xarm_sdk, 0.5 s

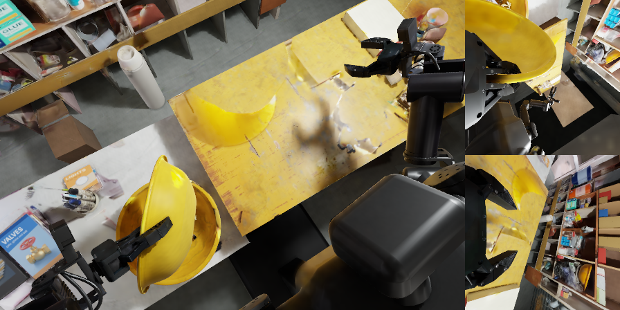R 481 -452 363, 76 30 -58, 37 -93 2, 103. L 292 313 485, 13 -91 -40, -53 -41 74, 17. Camera 199 179 1153, 22 -14 -97, -51 -86 0
right.set_servo_cartesian([480.7, -451.7, 363.5, 178.5, -54.7, 23.2])
right.set_gripper_position(850)
left.set_servo_cartesian([292.4, 313.0, 485.1, 118.5, -32.1, -8.2])
left.set_gripper_position(143)

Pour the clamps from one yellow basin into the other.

left.set_servo_cartesian([301.4, 247.6, 459.5, 144.8, -40.9, -43.9])
left.set_gripper_position(0)
